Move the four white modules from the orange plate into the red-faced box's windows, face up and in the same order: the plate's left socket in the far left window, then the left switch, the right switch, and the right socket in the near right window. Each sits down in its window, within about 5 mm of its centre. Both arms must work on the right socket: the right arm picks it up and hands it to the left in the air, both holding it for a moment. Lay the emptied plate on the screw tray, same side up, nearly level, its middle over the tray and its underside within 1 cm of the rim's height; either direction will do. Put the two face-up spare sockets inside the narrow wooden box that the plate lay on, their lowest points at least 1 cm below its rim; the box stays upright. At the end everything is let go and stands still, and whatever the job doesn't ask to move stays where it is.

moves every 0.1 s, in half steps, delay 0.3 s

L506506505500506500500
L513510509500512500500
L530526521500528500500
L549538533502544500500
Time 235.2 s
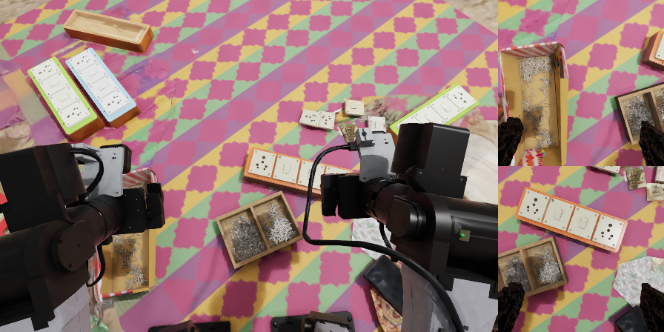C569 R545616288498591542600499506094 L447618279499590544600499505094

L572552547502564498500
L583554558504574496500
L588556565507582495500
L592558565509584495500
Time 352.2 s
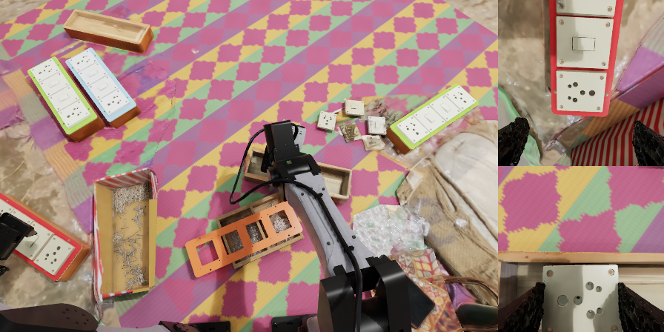C569 R523667323512588546597501474058 L375654257490599506549500587084

R506572480486500497490
R506570480486500497490
R506572478486500497490
R506572478486500497490
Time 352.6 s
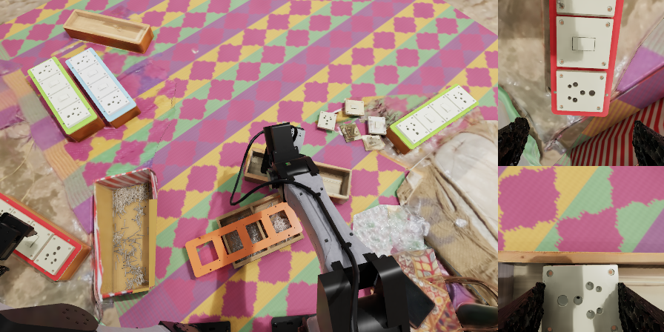C569 R524670323512588546597501474058 L375654257490599506549500587084

R506570478486500497490
R506572476484500496490
R506572476486500497490
R506570476486500497490
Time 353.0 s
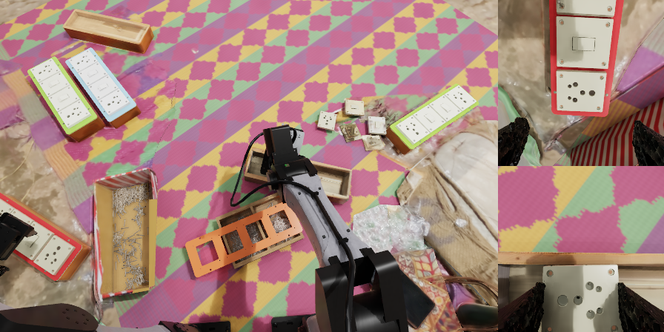C569 R524673323512588546597501474058 L375654257490599506549500587084

R506566476484500496490
R506558478486500497490
R506558476486500497490
R506558476486500497490
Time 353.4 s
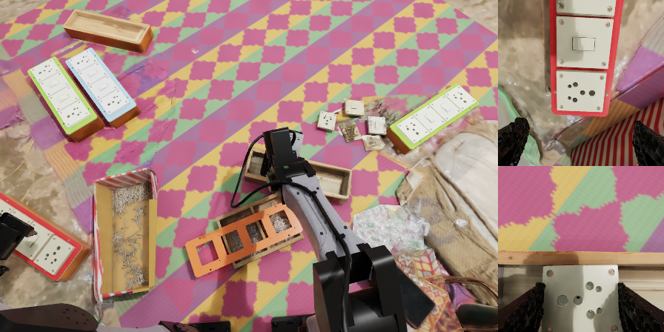C569 R524675323512588546597501474058 L375654257490599506549500587084

R506558474484500496490
R500500500500500500490
R500500500
R500500498
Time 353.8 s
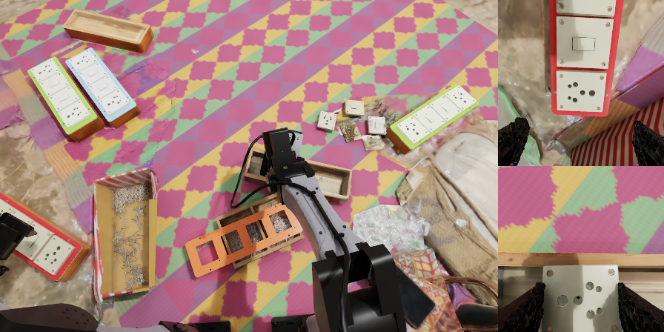C569 R523675324513587547597500474058 L375654257490599506549500587084

R500500496
hold
R500490496498500500490
R500482496496500500490
R500464496492500499490
R500448496490500499490
R497438488488500499490
R496442474484500500490
R499472466484500498490
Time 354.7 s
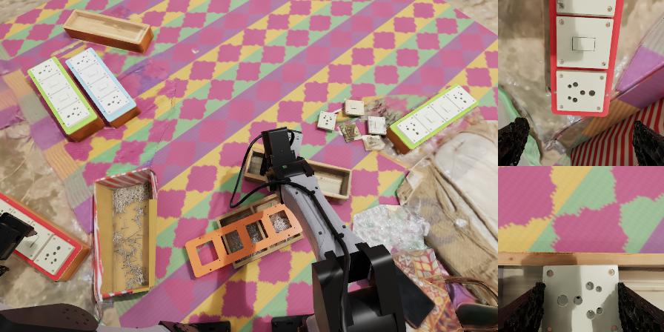C569 R523673324513587547596499474058 L375654257490599506549500587084

R499492468488500499490
R498500474494498501490
R500500480
R502500482
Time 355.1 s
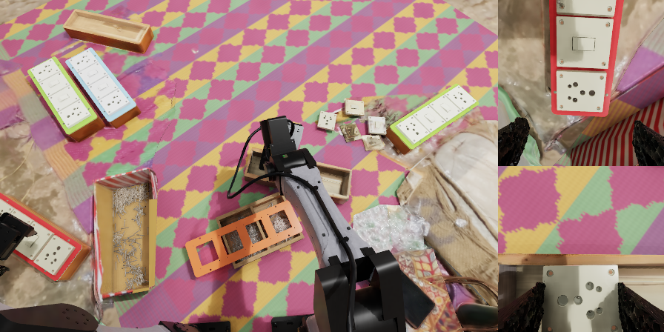C569 R523668324514589543596498473058 L375654257490599506549500587084

R501496486
R499490490
R499490490
R499490490
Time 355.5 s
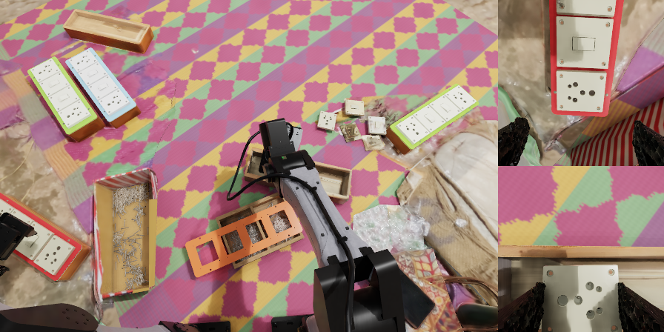C569 R523670322514590541596497474058 L375654257490599506549500587084

R499490490
R499490490
R499488494
R498490496
R498498496
R500504496
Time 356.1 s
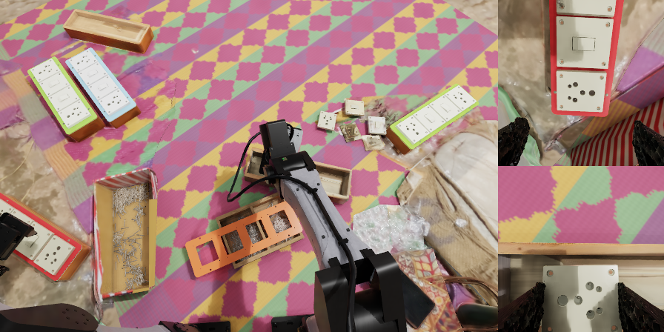C569 R523669322514590541596497474058 L375654257490599506549500587084

R500504496
R502504496
R502504496
R502504496
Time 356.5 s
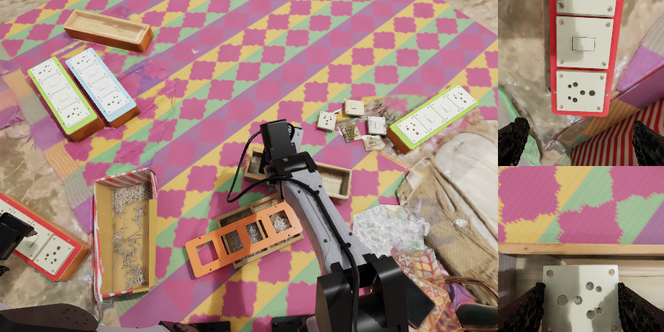C569 R522668322513590542597499474058 L375654257490599506549500587084

hold
hold
hold
R502508500
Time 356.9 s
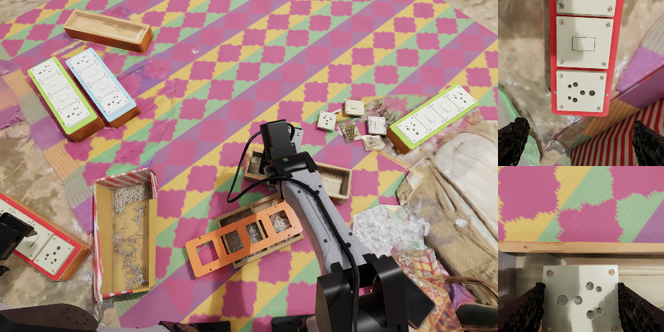C569 R522668321513590541597498474058 L375654257490599506549500587084

R502514500
R500514502
R499516506
R497516510
R497518510
R497518514
R496520518
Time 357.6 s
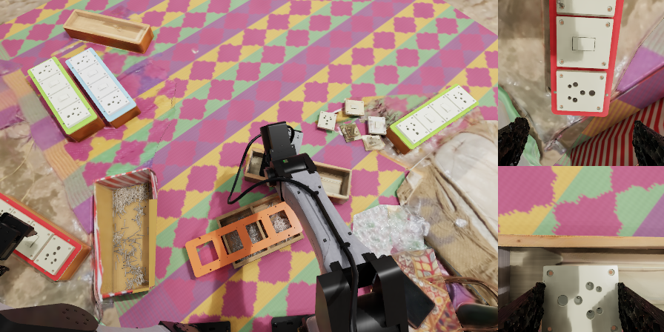C569 R523670320513591539597497474058 L375654257490599506549500587084

R496518518
R496522518
R496526518
R494526518
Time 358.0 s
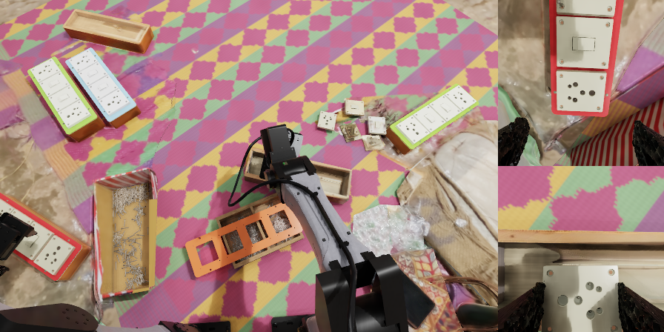C569 R523672319513591539597497474058 L375654257490599506549500587084

R494528518
R494530518
R496532516
R496536516
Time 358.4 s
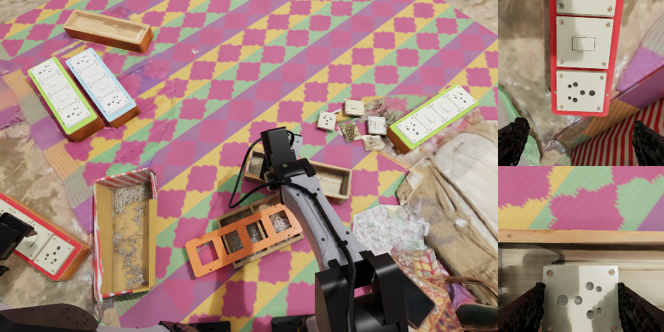C569 R523673319513591540597498474058 L375654257490599506549500587084

R496538516
R496534516
R496534516
R496534516
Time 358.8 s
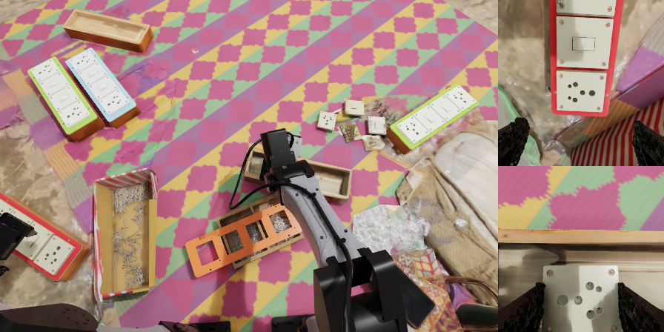C569 R523675319513591540597498474058 L375654257490599506549500587084

R496534516
R500500500
R500500500
hold
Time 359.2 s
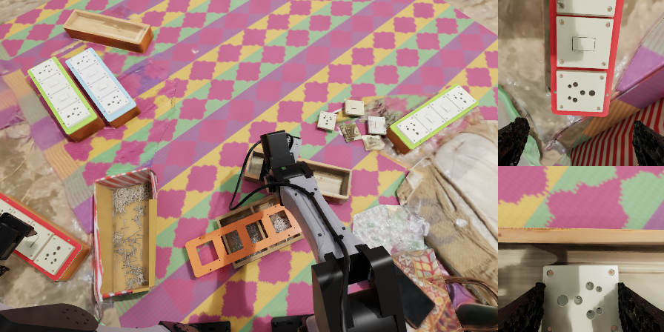C569 R523677319513590541597498474058 L375654257490599506549500587084

hold
R500486502
R500478502
R500458502
R498438502
R499422512
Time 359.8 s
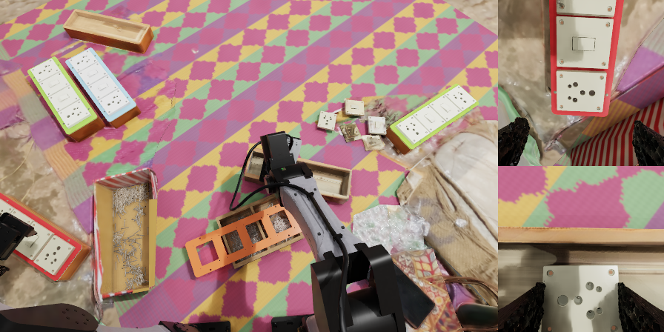C569 R523677319513590541597498474058 L375654257490599506549500587084

R500414524
R500444526
R502480520
R505500511
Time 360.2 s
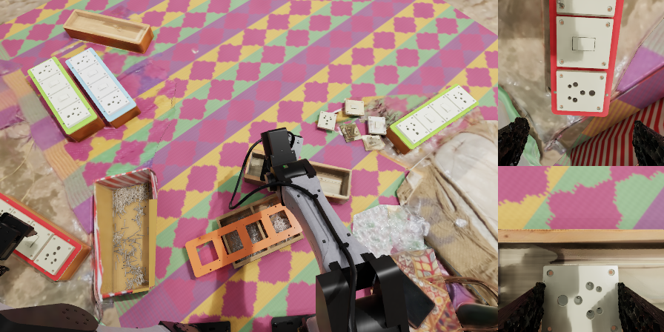C569 R523670319513591540597498474058 L375654257490599506549500587084

R505506513
R503506512
R503506512
R503506512
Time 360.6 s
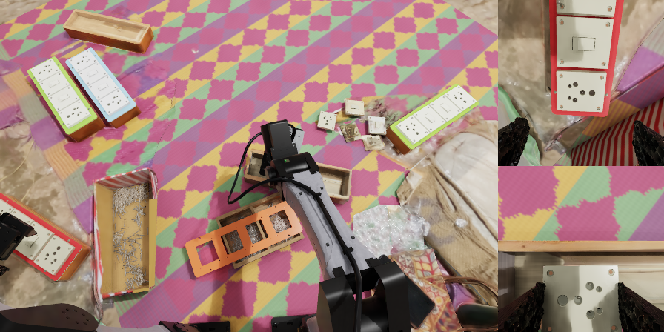C569 R523667320513590541597498474058 L375654257490599506549500587084

R503506512
R503506512
R503506512
R501506510
R499506510
R497502510
R497500508
R497496506
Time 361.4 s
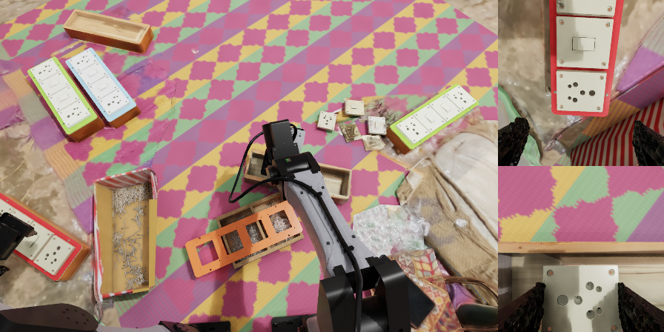C569 R524668320513591540597498474058 L375654257490599506549500587084

R497496506
R500496504
R500496502
R500496502
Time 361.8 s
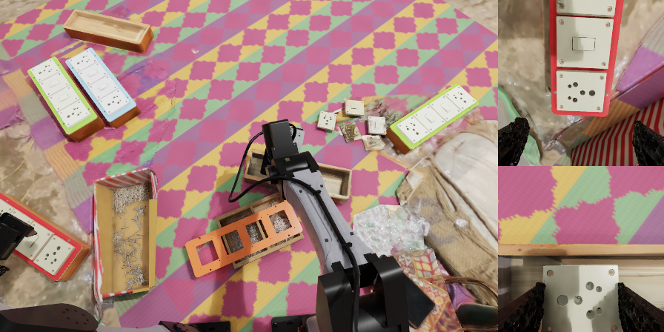C569 R523669321513590541597498475058 L375654257490599506549500587084

R500496502
R500496502
R500496502
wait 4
R498506498
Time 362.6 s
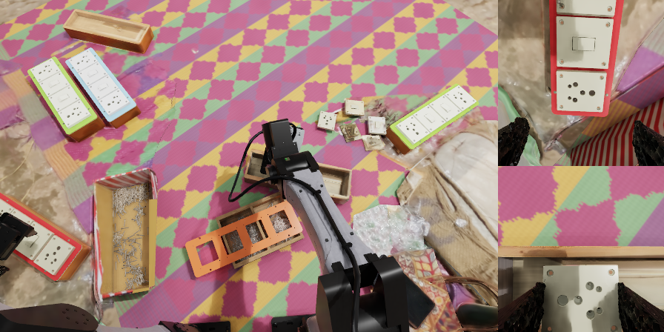C569 R523668321513590541597498475058 L375654257490599506549500587084

R498512496
R499514494
R499520494
R499526490
R499530486
R502538484
R502542482494500497490
R502542482494500497490
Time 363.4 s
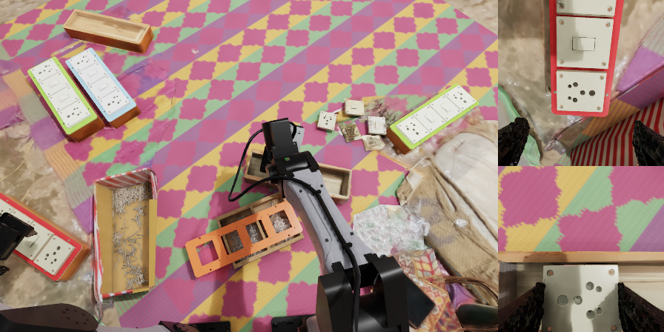C569 R523668323512589543597499474058 L375654257490599506549500587084

R500542482494500497490
R500542482494500497490
R500538484494500497490
R502540482494502497490
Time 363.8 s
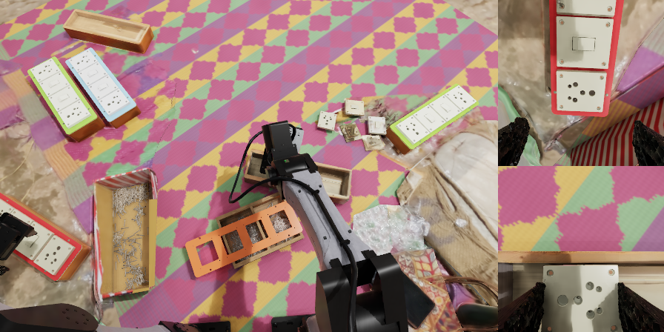C569 R523670322512589543597499474058 L375654257490599506549500587084

R502540482
R502540482
R504540482494500497490
R504540482
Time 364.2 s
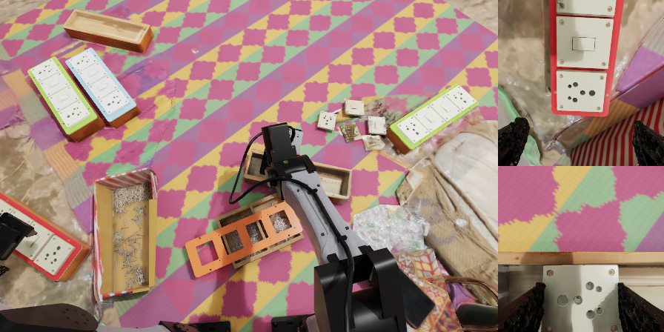C569 R523672323512589543597499474058 L375654257490599506549500587084

R502538480
R500540482
R500544480494500497490
R500500500500500500490
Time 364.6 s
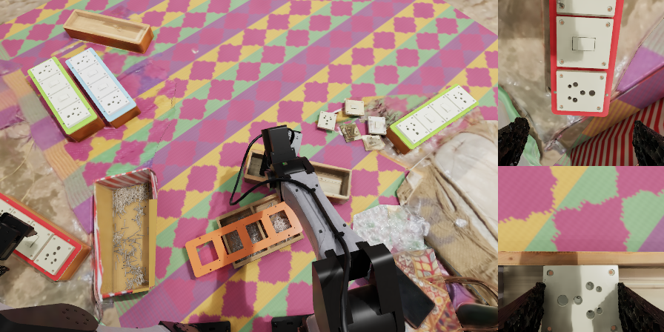C569 R523675323512589543597499474058 L375654257490599506549500587084

hold
hold
hold
R499502492
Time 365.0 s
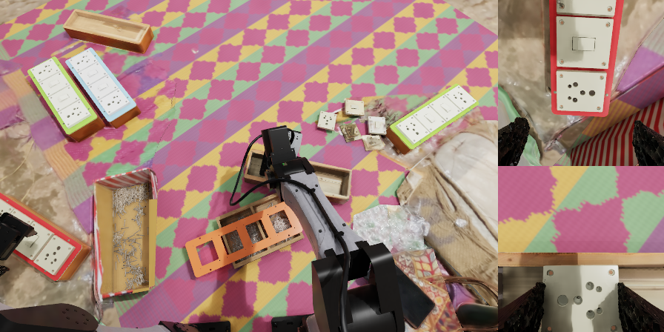C569 R523675323512589544597499474058 L375654257490599506549500587084

R497502488496498498490
R496502482494498497490
R496502478492498497490
R498502478492498497490
R498502480492498497490
R498502480492498497490
R498502480492498497490
R498502482494498497490
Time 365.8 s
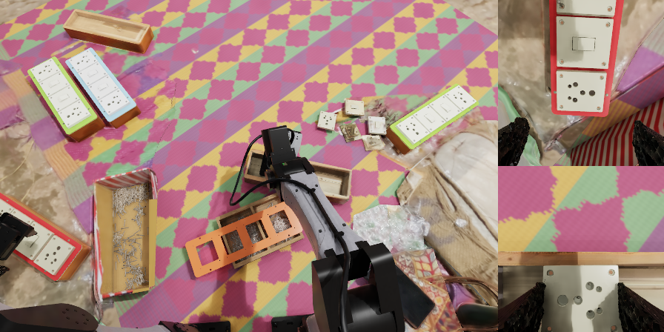C569 R523675323512589543597499475058 L375654257490599506549500587084

R498502482494500497490
R497506486
R497510490
R499512494
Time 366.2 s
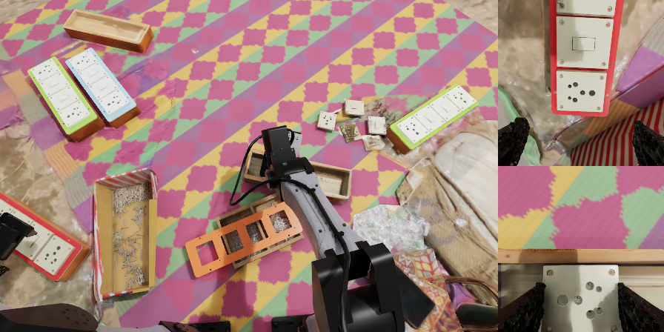C569 R523675322513590542597498475058 L375654257490599506549500587084

R501518494
R501524494
R501528494
R501532494
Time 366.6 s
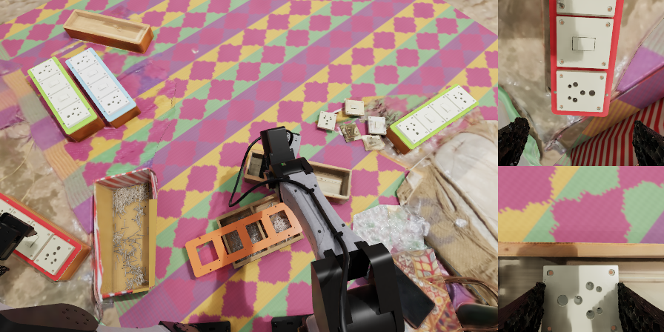C569 R523676321513590541597498475058 L375654257490599506549500587084

R500536496
R500536498
R500540498
R500540498
R500540498
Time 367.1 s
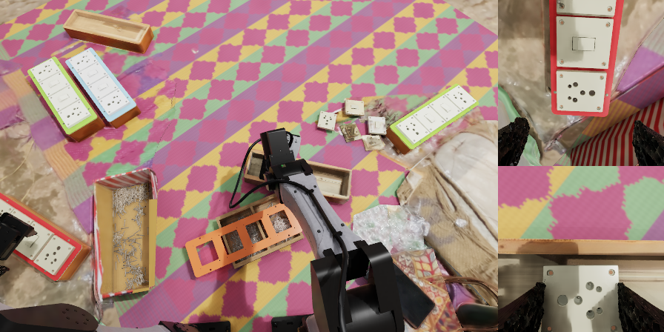C569 R523677321513590541597497475058 L375654257490599506549500587084

R500534498
R500528498
R500524498
R500524498
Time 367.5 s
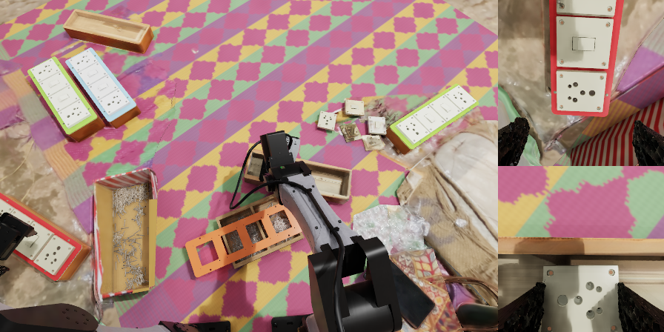C569 R523680321513591540597497475058 L375654257490599506549500587084

R500524496
R500520496
R500500500
hold
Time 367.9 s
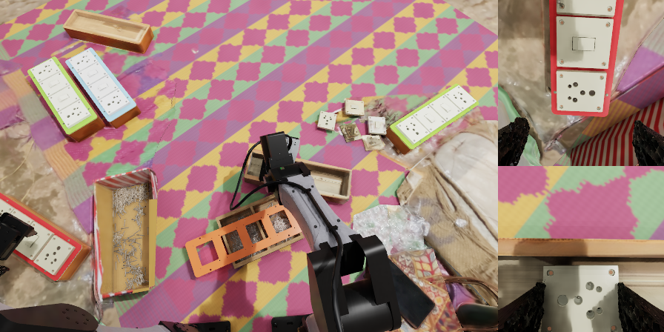C569 R523681321513590541597497475058 L375654257490599506549500587084

R500500498
R500498498
R500496496
R500494496
R501492494
R501490494
R501492494
R501492494500500500516
R501492494500500500516
R501492494500500500511
R503492494
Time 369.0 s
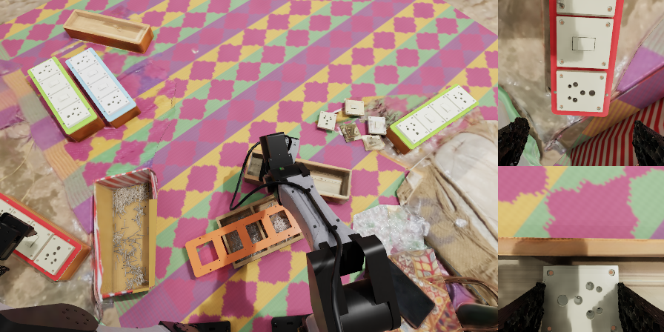C569 R523681321513590541597497475059 L375654257490599506549500587084

R503492494
R501492494
R501492494
R503492494
R502484496
R502476496
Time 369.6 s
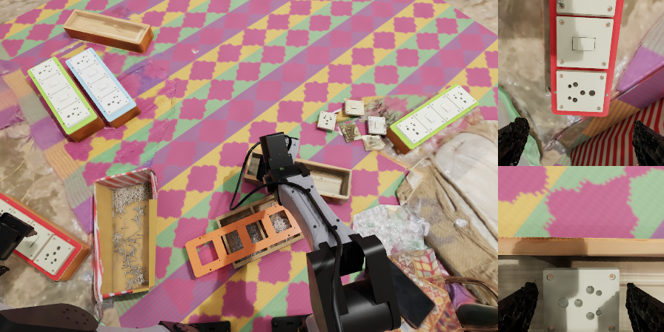C569 R523681321513590541597497475072 L375654257490599506549500587084

R500450498
R500422502
R510390523
R518370538
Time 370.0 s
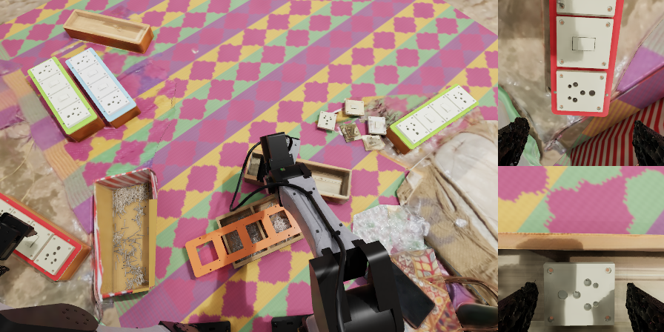C569 R523679319513591540597497476072 L375654257490599506549500587084

R556406568
R592450587500498500500
R617496606
R616532613490494497500
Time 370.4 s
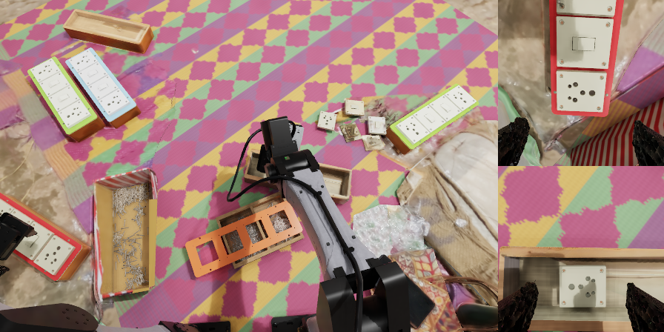C569 R524660324512589544597499476072 L375654257490599506549500587084

R603542618490490499500
R599532622496488500500
R595524618498488502500
R592526609498488502500
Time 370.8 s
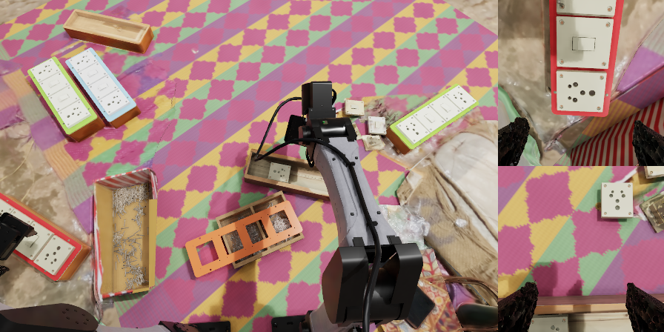C569 R542657339515588544596498472072 L375654257490599506549500587084

R569552579496490502500
R549576553494490503500
R524588524490492503500
R512578521494492503500
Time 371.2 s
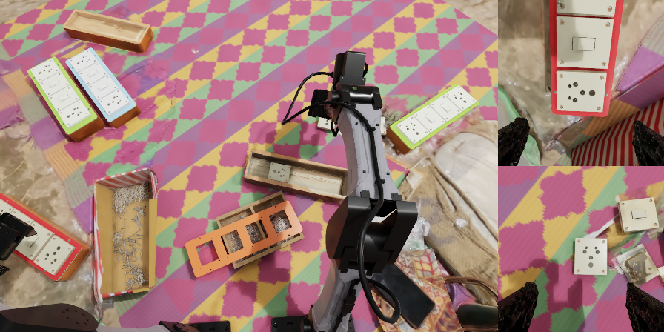C569 R559657360516587547596497473072 L375654257490599506549500587084

R510558521
R510548521
R512546521
R512548517
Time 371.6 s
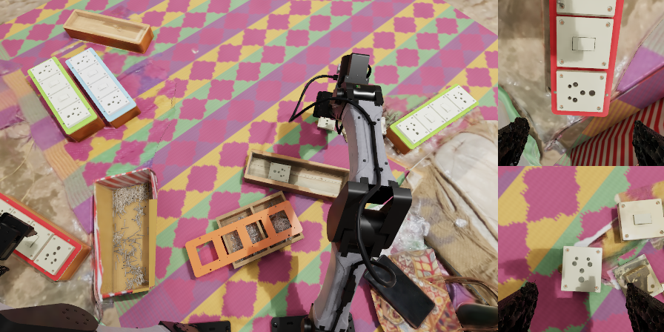C569 R561665361514589543597496476072 L375654257490599506549500587084

R512546517
R512546517
R512544517
R512544517
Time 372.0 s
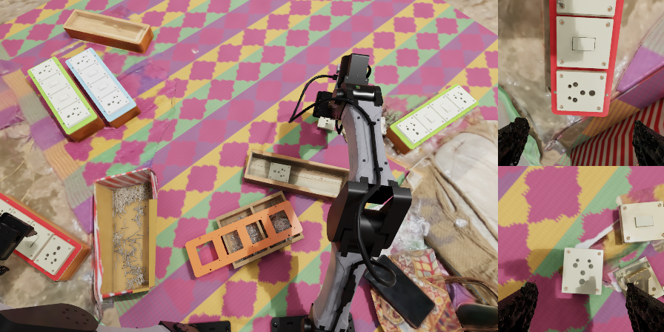C569 R561666361514589544597496477072 L375654257490599506549500587084

R511538513
R507526509
R504508504
R500498504
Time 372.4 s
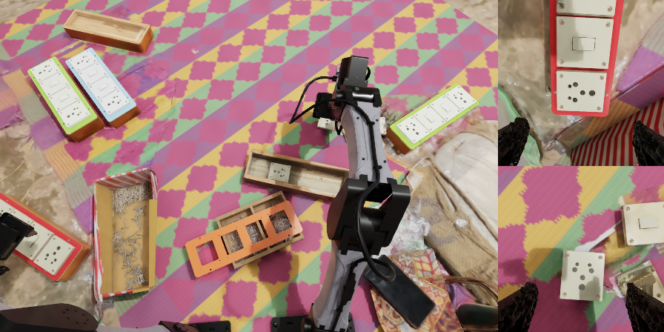C569 R562670363513589543597497477072 L375654257490599506549500587084

R498496502
hold
hold
hold
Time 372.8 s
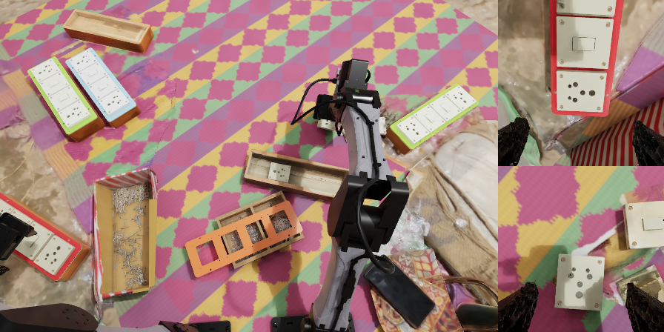C569 R562672363512589544597498478072 L375654257490599506549500587084

R500508498500504500500
R500516496
R502532496500508500500
R504538498502512500500
R504534504504512500500
R503530508506510501500
R503522510506508499500
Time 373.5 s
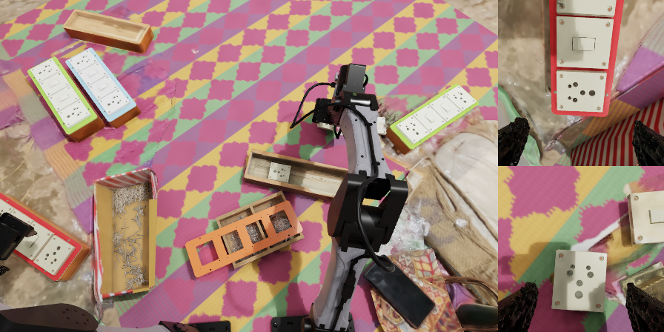C569 R562677362512590542597498477072 L375654257490599506549500587084

R501522508504508498500
R502518504502508498500
R502516504502508500500
R504514500500508500500
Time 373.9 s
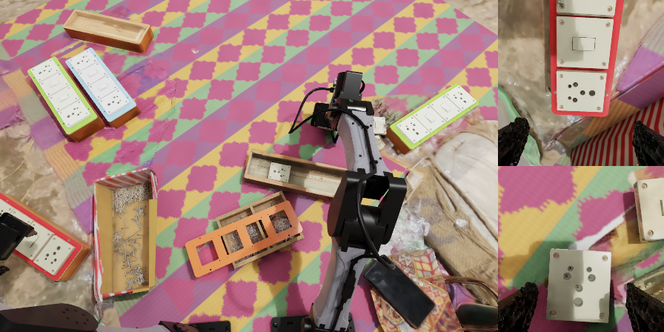C569 R562680362512589543597498476072 L375654257490599506549500587084

R502512500500506500500
R500512500498506500500
R500512500498506500500
R500510500498506500500
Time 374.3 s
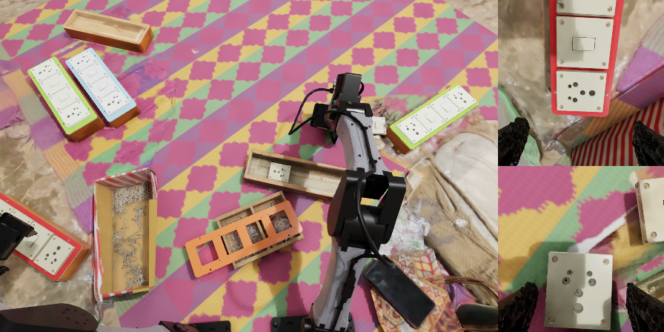C569 R563681363512589545597499475072 L375654257490599506549500587084

R500506500498506500500
hold
R504498500
R504496500
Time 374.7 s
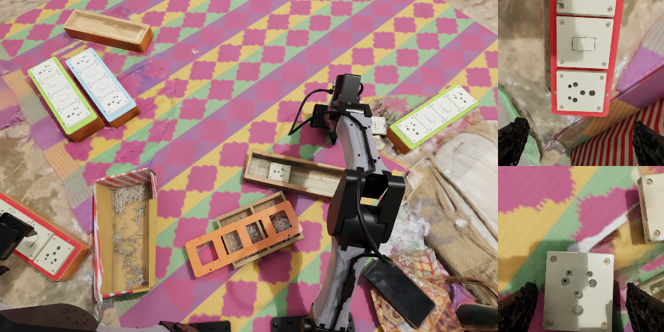C569 R563683363512589544597499475072 L375654257490599506549500587084

R504496500
R502496500
R500496502
R500496502
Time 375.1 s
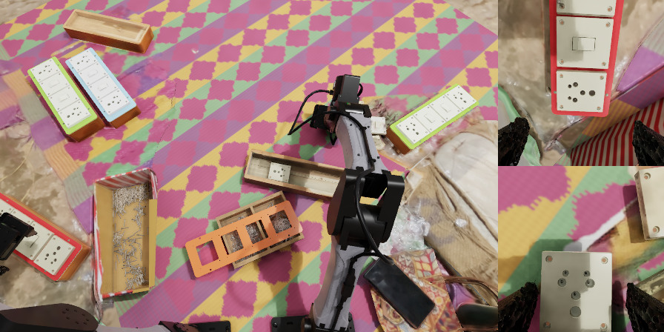C569 R563683362513589543596499473072 L375654257490599506549500587084

R500494502
R500496500
hold
hold
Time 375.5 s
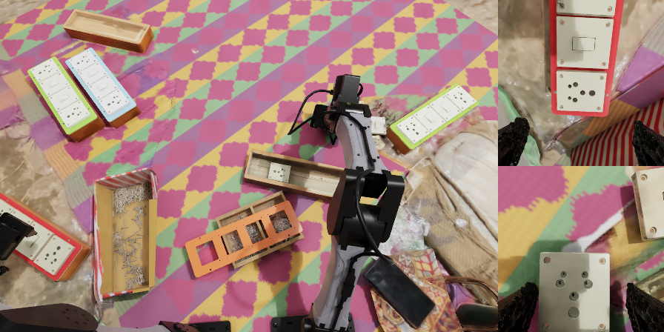C569 R563683363514589543596498472072 L375654257490599506549500587084

hold
R498500498500500500470
R498500498500500500470
R498500500500500500484
R498500500500500500492
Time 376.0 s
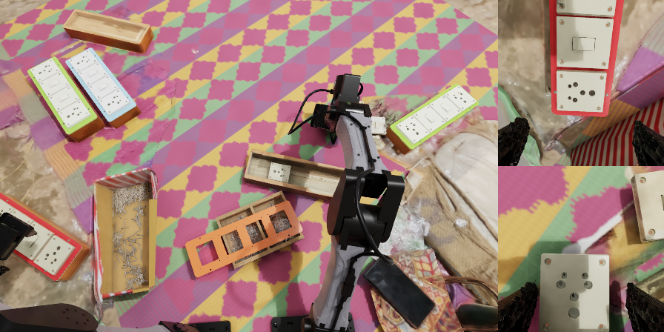C569 R563683363514589544596499472065 L375654257490599506549500587084

R498500500500500500492
R500500500500500500492
hold
hold
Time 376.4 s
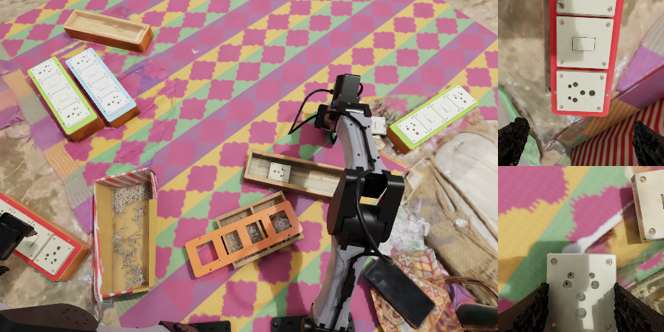C569 R563683363514589543596498472051 L375654257490599506549500587084

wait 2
R500490500
R498480500
R498450500
R500422502
R495390489
R491376473
R475388421500498500490
R462384388
